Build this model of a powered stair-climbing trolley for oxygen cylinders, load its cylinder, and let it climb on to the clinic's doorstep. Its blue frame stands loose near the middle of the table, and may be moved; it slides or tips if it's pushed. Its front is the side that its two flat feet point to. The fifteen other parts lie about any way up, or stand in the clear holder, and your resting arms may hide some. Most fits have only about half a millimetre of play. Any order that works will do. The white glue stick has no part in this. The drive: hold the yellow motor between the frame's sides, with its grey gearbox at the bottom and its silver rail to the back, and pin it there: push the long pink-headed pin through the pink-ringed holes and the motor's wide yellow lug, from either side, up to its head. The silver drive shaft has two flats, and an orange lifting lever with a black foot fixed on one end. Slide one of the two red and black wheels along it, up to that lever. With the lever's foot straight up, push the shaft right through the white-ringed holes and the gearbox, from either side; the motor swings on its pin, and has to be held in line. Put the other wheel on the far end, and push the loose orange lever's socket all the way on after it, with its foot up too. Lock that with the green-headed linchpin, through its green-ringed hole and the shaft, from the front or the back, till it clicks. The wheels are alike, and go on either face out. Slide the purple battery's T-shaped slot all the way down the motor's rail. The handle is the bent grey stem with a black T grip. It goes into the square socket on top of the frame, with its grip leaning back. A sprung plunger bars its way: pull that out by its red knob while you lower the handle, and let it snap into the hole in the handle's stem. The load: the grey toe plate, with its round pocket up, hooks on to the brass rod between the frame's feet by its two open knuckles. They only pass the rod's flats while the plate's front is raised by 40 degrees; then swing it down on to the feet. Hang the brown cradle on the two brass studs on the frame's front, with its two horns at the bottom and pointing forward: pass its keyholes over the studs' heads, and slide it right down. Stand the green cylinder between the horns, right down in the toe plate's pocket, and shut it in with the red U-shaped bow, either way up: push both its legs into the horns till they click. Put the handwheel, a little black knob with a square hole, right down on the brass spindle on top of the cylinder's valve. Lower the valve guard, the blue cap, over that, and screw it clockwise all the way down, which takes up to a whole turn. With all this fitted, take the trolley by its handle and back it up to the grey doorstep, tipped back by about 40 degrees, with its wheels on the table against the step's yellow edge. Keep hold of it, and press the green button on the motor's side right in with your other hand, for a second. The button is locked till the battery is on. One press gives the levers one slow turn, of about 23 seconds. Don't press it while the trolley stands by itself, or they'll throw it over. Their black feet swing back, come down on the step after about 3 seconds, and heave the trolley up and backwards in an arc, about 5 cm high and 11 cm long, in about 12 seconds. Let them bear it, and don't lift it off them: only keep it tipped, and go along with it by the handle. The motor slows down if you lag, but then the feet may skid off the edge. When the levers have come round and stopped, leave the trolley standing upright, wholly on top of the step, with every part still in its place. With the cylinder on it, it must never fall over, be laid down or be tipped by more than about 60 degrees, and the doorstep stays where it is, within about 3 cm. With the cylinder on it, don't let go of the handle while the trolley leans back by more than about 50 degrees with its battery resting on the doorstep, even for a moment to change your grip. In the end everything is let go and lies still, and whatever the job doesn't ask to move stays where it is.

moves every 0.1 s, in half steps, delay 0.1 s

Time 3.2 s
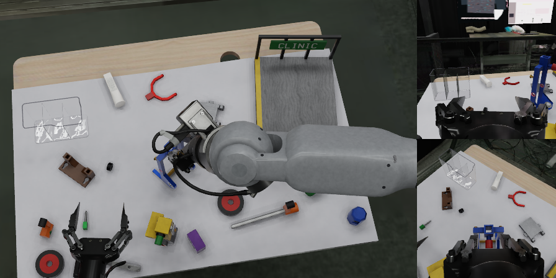C570 R479765347466588533570501571037e597689310 L443782324501530595600504498088e433754162

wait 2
R493514507
R487528510
R489534511e481484510
R495522507e485464506
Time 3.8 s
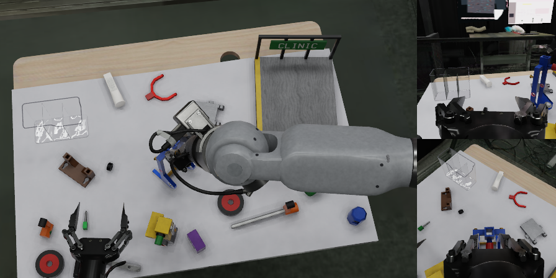C570 R477770348465588532570502571037e595689311 L443782324501530595600504498088e433754162

R498512512
R497514508
R496516503e485472504
R496516503e481460504
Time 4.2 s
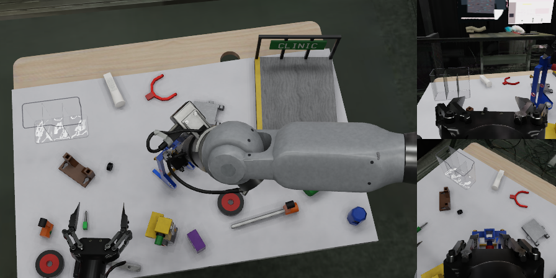C570 R476773349465588532570502571037e592685312 L443782324501530595600504498088e433754162

R497510510
R497512508
R497510506e486472502
R500508502500500500464e488472500
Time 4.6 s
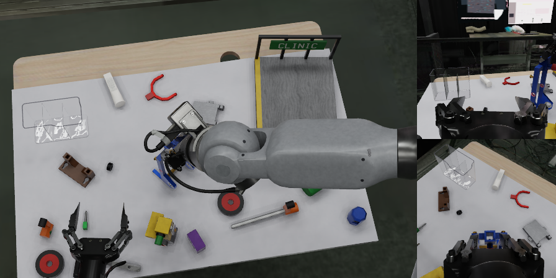C570 R475775350465588532570502571037e589681313 L443782324501530595600504498088e433754162

R503500504502500500464
R502500500500500500476
R502500498500500500481
R502500498500500500481
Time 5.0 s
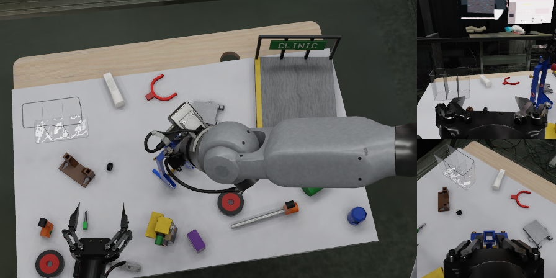C570 R475775351465588533570501571020e589677313 L443782324501530595600504498088e433754162

R502500498500500500481
R502502498
R500502500
R500500500
hold
R500488500500492500490
R500476500500486500490
R501478506502476500490e505458491
R497488508502468500490e501454490
R505498509502466498490
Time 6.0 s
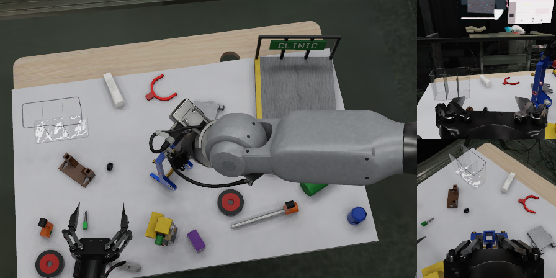C570 R474772349460588525556502583020e590673312 L443782324501530595600504498088e433754162

R503498506500466500490
R503498506500466500490e491466495
R503496510502466500490e478454497
R501496510502464498490
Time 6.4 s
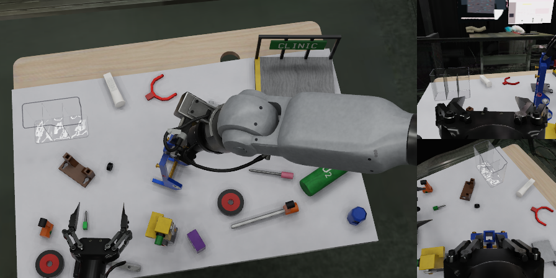C570 R474772348454588513531502595020e589668311 L443782324501530595600504498088e433754162

R501498510502466498490
R500498512502466500490
R499496510502464500490e463472503
R499498510502466500490e459476505
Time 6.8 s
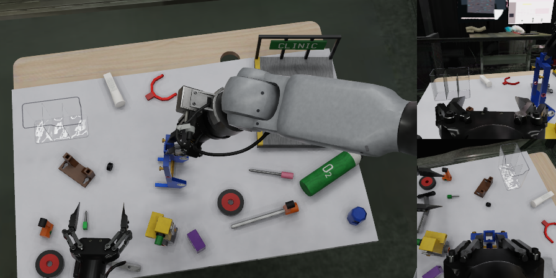C570 R474773348452588500504502600020e584664311 L443782324501530595600504498088e433754162

R500496512502466500490
R500498512502466500490
R498500512502464500490
R497500508502464500490
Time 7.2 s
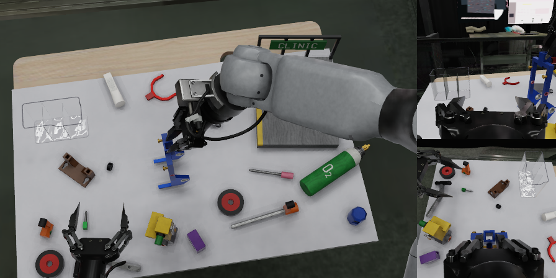C570 R474772347454588488476501597020e576663313 L443782324501530595600504498088e433754162

R499500510502466500490
R497500510500466500490e470530516
R496500512500466500490e470538516
R490498511502466502490
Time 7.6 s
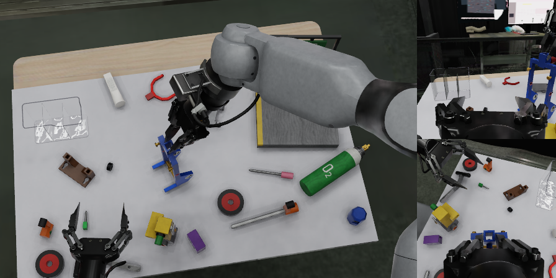C570 R475773347459588476451502587020e569666316 L443782324501530595600504498088e433754162

R489496511502464502490
R491498509502480502490
R494498511e497514504
R497496506
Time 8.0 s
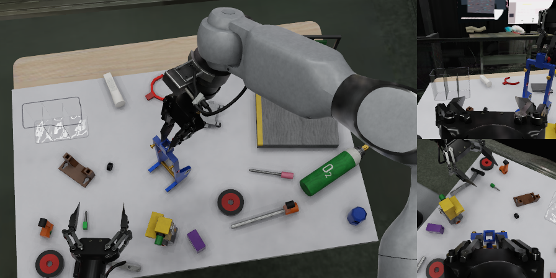C570 R474773348463588470438500579020e564671317 L443782324501530595600504498088e433754162

R496496501
R498496502
R498496502
R498496502
R498498502
R498496502
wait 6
R500504500
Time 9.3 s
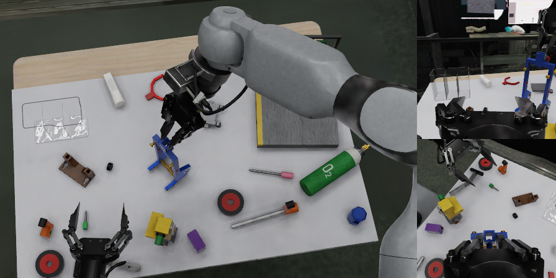C570 R474773348462588470438500579020e565672318 L443782324501530595600504498088e433754162

R500510502498500498490
R500512502
R498512500
R500512498
R500514498e506520503
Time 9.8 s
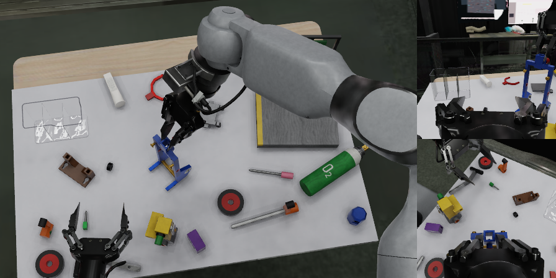C570 R474774349463588470439501579020e564673318 L443782324501530595600504498088e433754162

R500512498e506518503
R500500500
R500500500
hold
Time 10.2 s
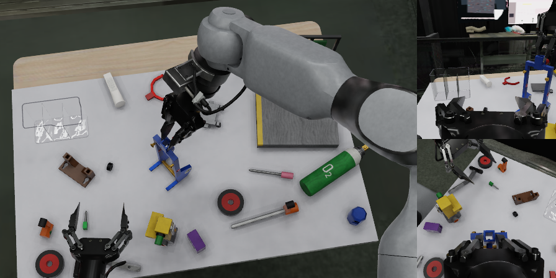C570 R474775349463588470439501579020e565674318 L443782324501530595600504498088e433754162

hold
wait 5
R500500500500500500514
R500500500500500500512
R500500500500500500510
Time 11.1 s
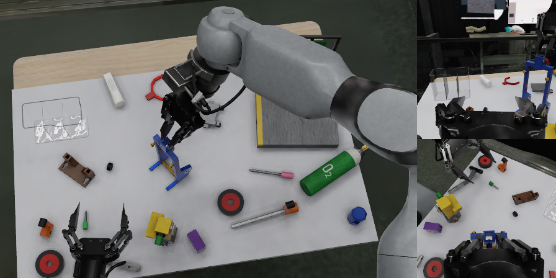C570 R473775349463588470438501579029e564674318 L443782324501530595600504498088e433754162

hold
hold
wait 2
R507486505 L503484525495502505500
R513472510 L506468549490504511500
